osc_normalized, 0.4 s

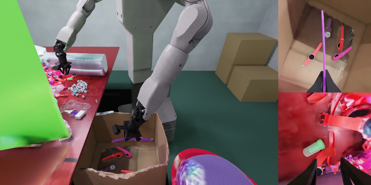R 589 -131 63, 8 -6 -99, 86 -50 10, 35. L 261 584 -37, 38 -11 -92, 8 -98 15, 3. Base. Camera 359 1115 633, -25 -79 -56, -95 31 0

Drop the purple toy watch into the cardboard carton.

[0.021, 0.000, -0.035, 0.001, -0.010, 0.004, 0.22, 0.022, 0.080, -0.276, 0.030, 0.002, -0.004, 1.00, 0.000, 0.000, 0.000]
